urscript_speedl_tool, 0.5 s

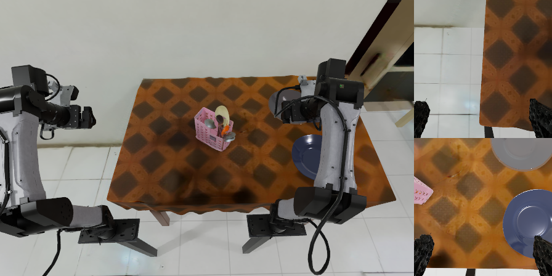R 299 557 456, 0 89 46, 100 -1 3, 94. L -415 550 427, 0 88 47, 100 -2 4, 94. Camera 870, 0 83 55, 100 0 0

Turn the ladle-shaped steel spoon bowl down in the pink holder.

speedl(in_tool([0.034, -0.043, 0.021, 0.21, 0.33, -0.12]), a=5) # right
rq_move(124) # right
speedl(in_tool([0.098, 0.092, 0.056, -0.12, 0.07, 0.34]), a=5) # left
rq_move(33) # left
